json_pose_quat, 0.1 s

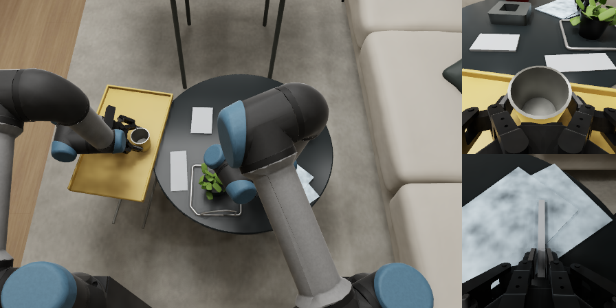R 425 -138 16, 1 -57 -82, -100 -1 0, 13. L 596 303 43, -1 -82 -57, -100 0 1, 68. Camera -114 -2 1284, 47 -2 -88, 0 -100 2
{"right": {"position": [0.425, -0.138, 0.016], "rotation": [0.211, 0.678, -0.671, 0.214], "gripper": 0.013}, "left": {"position": [0.596, 0.303, 0.043], "rotation": [0.332, 0.628, -0.626, 0.322], "gripper": 0.068}}

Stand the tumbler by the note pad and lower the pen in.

{"right": {"position": [0.425, -0.138, 0.017], "rotation": [0.212, 0.679, -0.670, 0.213], "gripper": 0.000}, "left": {"position": [0.597, 0.302, 0.044], "rotation": [0.329, 0.626, -0.628, 0.325], "gripper": 0.027}}
